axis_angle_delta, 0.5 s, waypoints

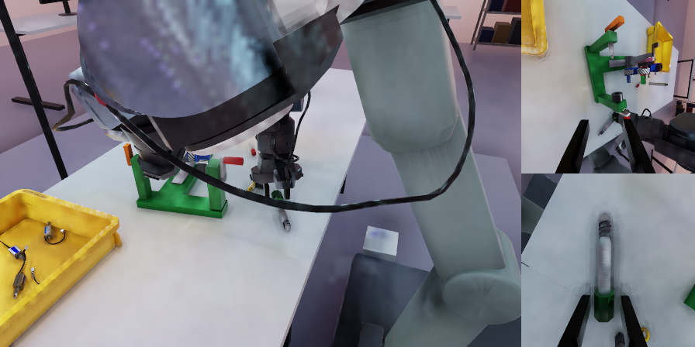R 149 19 19, -10 18 -98, 84 55 1, 37. L 285 215 208, 25 -56 -79, 1 -81 58, 43. Camera -87 676 538, 33 -77 -54, -92 -39 -1

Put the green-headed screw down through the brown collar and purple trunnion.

right position: -0.1 0.0 1.6; rotation: 0.48 0.42 0.77 0.3; gripper: 0.0
left position: 0.0 0.0 -0.1; rotation: 0.44 -0.79 -0.42 0.1; gripper: 4.4
